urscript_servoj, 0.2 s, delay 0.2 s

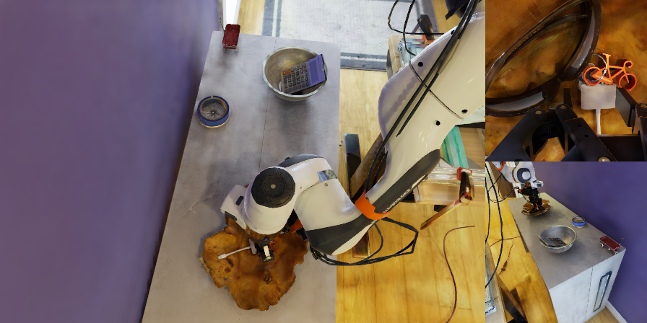R joints 59 50 -20 -96 23 145 9, 509 441 31, 4 0 -100, -34 94 -1, 49. Camera 531 664 899, 3 -45 -89, -100 -8 0
servoj([1.0362, 0.8734, -0.3460, -1.6822, 0.3946, 2.5263, 0.1648])
rq_move(112)

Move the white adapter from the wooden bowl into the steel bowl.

servoj([1.0136, 0.9114, -0.3281, -1.6304, 0.4152, 2.5227, 0.1557])
rq_move(114)
